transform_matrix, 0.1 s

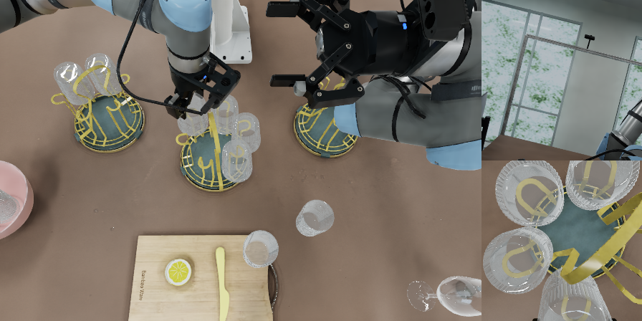R 410 -65 192, -7 -6 -100, 80 -60 -2, 67. L 565 53 542, -1 -100 0, -97 1 25, 88. Camera 834 -16 815, -40 9 -91, 7 100 7
right matrix: 0.596 0.800 -0.069 0.410 0.798 -0.600 -0.059 -0.065 -0.088 -0.020 -0.996 0.192; gripper: 0.067
left matrix: 0.247 -0.969 -0.012 0.565 -0.007 0.010 -1.000 0.053 0.969 0.248 -0.004 0.542; gripper: 0.088

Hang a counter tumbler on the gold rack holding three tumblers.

right matrix: 0.599 0.798 -0.069 0.410 0.796 -0.603 -0.060 -0.066 -0.089 -0.019 -0.996 0.170; gripper: 0.027
left matrix: 0.247 -0.969 -0.014 0.565 -0.007 0.013 -1.000 0.053 0.969 0.247 -0.004 0.542
